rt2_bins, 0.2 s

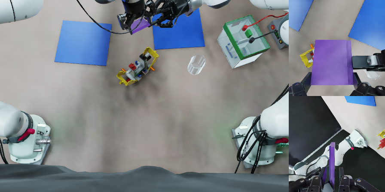R 409 -21 296, -48 87 -7, -53 -35 -77, 29. L 368 16 313, -10 -15 -98, 46 -88 9, 80. Camera -172 1 1146, 29 0 -96, 1 -100 1

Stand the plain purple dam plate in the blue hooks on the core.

0 127 132 128 128 128 128 170 128 128 128 128 128 128 139
